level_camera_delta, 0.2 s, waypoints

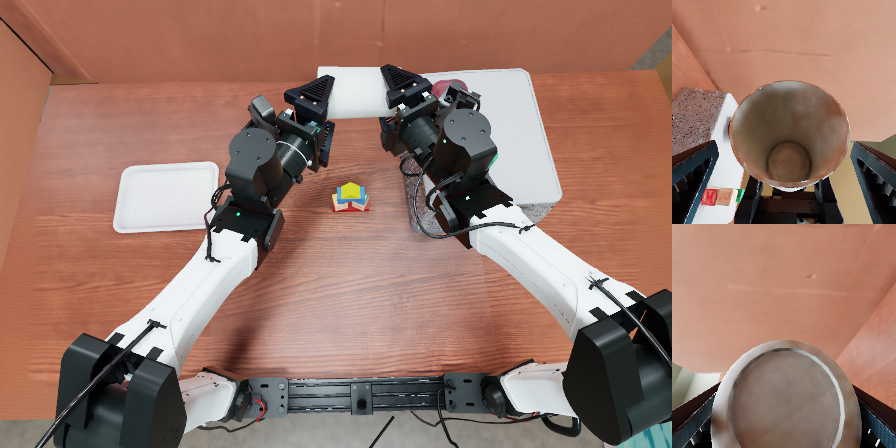R 65 477 403, -52 3 86, 1 100 -3, 76. L -26 479 377, 51 5 86, 3 -100 4, 100. Camera 784, -2 94 35, 100 3 0

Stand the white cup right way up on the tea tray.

R500500500500500500496 L513493516502502500501
